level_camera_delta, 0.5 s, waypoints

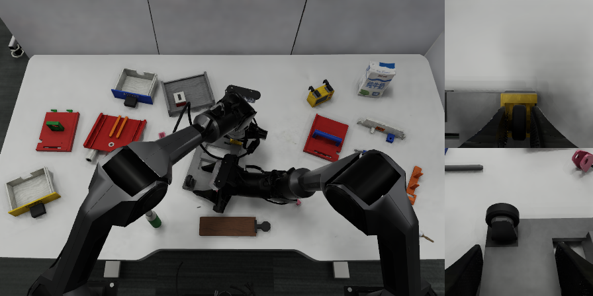R -51 820 298, -83 50 25, 28 -1 96, 58. L 39 800 420, 7 96 27, 96 1 -29, 17. Camera 840, 0 90 43, 100 0 0

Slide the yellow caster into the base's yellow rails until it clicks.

R507496498500500500517 L496493499500500500510
